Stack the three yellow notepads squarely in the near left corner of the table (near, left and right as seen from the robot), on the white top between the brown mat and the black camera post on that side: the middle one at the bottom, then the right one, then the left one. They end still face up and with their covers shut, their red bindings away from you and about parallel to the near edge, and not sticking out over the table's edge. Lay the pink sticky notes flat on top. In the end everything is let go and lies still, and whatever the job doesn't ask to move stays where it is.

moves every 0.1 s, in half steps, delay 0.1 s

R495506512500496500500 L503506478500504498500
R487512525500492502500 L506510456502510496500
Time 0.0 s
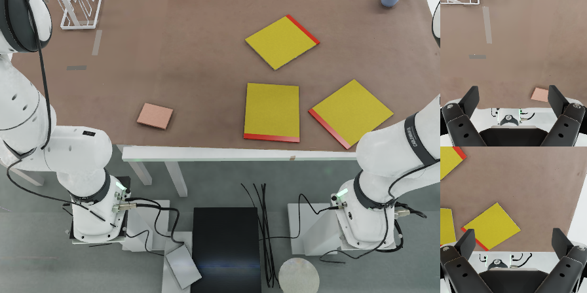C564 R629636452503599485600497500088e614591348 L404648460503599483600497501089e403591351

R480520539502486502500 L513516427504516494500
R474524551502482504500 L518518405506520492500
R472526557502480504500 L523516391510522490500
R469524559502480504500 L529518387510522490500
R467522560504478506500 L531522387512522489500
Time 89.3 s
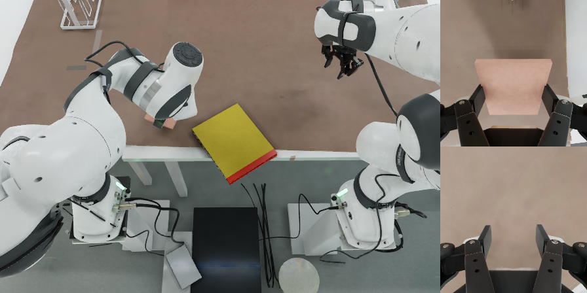C564 R589707416500600500558500418055e591593306 L455718382466593514461500408075e417609280

L581490476498522498490
L587494474496522496490
L593496472496524496490
L607498467494528494490
L589498476496522494490
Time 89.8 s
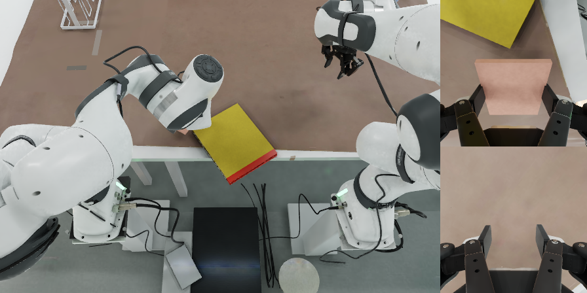C564 R589707416500600500558500418055e591593306 L468717378468592521447501415075e417609279

L593496476496522494490
L597496478496524494490
L609494475498528496490e515458561
L589492484498522496490e513460558
L591490486498522496490
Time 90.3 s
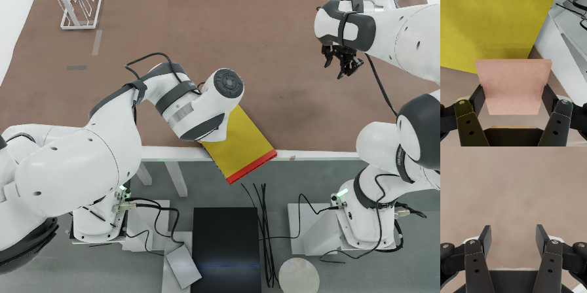C564 R589707416500600500558500418055e591593306 L482717371471593525435500424075e418608282

L598490488500522496490
L611490483500526496490
L592488490500520496490
L594490490500520496490
L592490492500520496490
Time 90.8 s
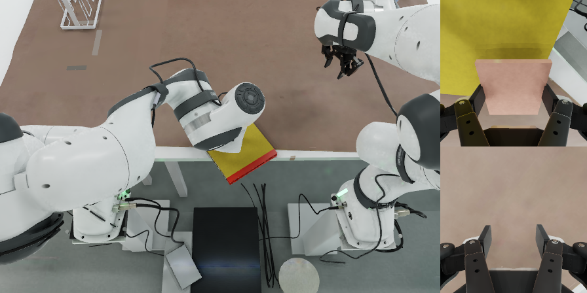C564 R589707416500600500558500418055e591593306 L494718366474592528425499434075e422606286

L594490490500522496490
L580488495500516494490
L568494499500514494490
L558498503500510494490e520476551
L552502506500510494490e518476551
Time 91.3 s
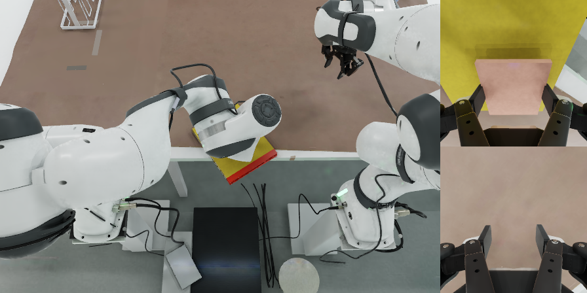C564 R589707416500600500558500418055e591593306 L503721363475592531419498441075e427606288

L548496506498506492490
L544494506498504490490
L542492506500502490490
L540494506500502490490
L538494506500502490490
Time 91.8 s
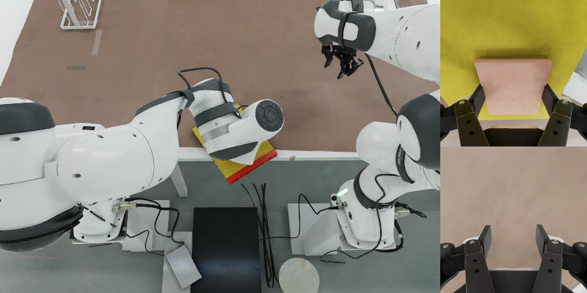C564 R589707416500600500558500418055e591593306 L505725363475592532417497444075e430606290

L538494506500502490490
L538494504500502490490
L538494504500502490490
L536494504500500490490
L536494504500500490490
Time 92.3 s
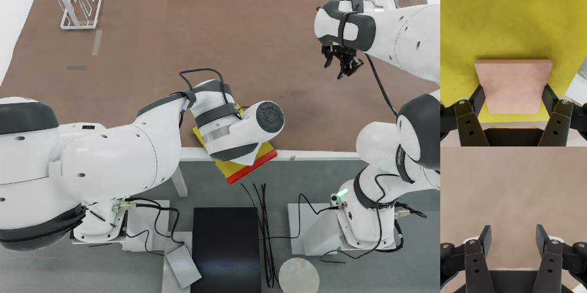C564 R589708416500600500558500418055e591593306 L505726363475591532417497444075e431606290

L536494504500500490490
L536494504500500490490
L534494505500500490490
L534494503500500490490
L534494503500500490490
L530494503500500490514
L528494503500500492500
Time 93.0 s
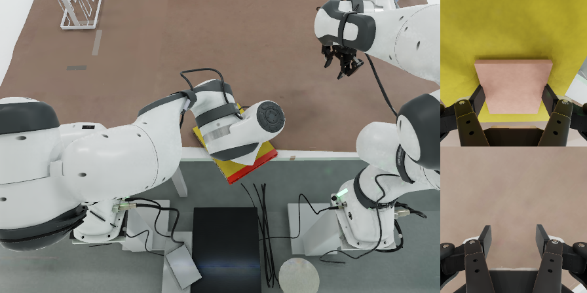C564 R589708416500600500558500418055e591593306 L505726363475591532417497444075e431606291

L522494501500500492508
L516492501500500494500
L514484503500500494500
L504484500500500498500
L500470500500500498506
